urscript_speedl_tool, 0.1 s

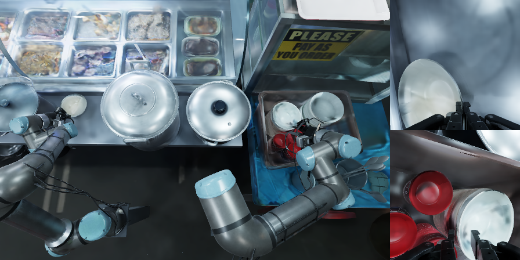R 486 968 306, -12 87 48, -21 -49 85, 27. L -739 1175 452, 14 87 47, -25 49 -83, 5. Camera 1242, 0 95 30, 100 0 0

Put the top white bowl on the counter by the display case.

speedl(in_tool([0.002, 0.000, 0.059, 0.00, 0.00, 0.00]), a=5) # right
rq_move(178) # right
speedl(in_tool([-0.001, 0.016, 0.029, 0.00, 0.00, 0.00]), a=5) # left
rq_move(255) # left
